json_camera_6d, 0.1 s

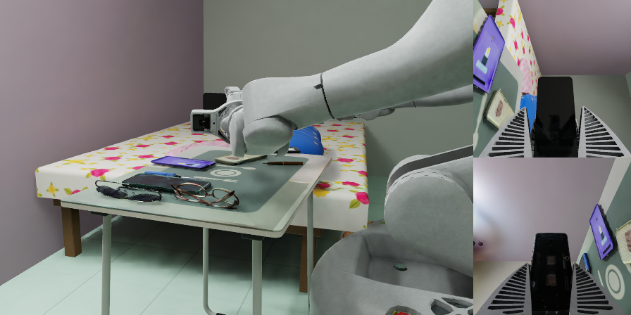R 19 -114 1003, -93 7 -37, -1 98 21, 67. L -16 -104 965, -14 -21 97, 1 -98 -21, 84. Camera 235, 1 -98 -21
{"right": {"position": [0.019, -0.114, 1.003], "rotation": [-0.377, -0.202, 0.904, -0.015, 0.977, 0.213], "gripper": 0.067}, "left": {"position": [-0.016, -0.104, 0.965], "rotation": [-0.990, 0.018, -0.141, 0.012, -0.978, -0.208], "gripper": 0.084}}

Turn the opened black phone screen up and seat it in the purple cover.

{"right": {"position": [0.019, -0.114, 1.003], "rotation": [-0.378, -0.202, 0.904, -0.015, 0.977, 0.212], "gripper": 0.063}, "left": {"position": [-0.020, -0.108, 0.974], "rotation": [-0.989, 0.021, -0.145, 0.011, -0.977, -0.214], "gripper": 0.084}}
